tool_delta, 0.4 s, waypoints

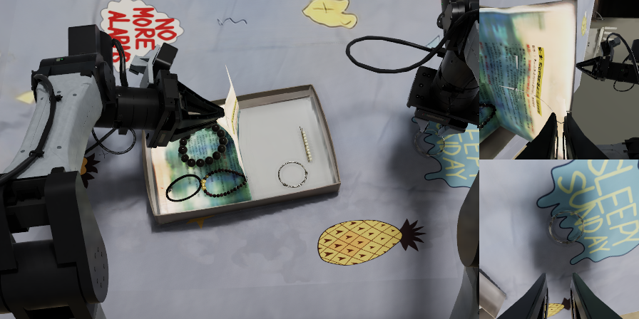R 253 767 396, -1 100 -3, 93 0 -36, 23. L -71 711 393, 90 42 13, 40 -91 13, 8. Camera 1122, -4 91 41, 100 5 0

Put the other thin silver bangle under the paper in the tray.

R514535525503506518501 L500500500500500500494
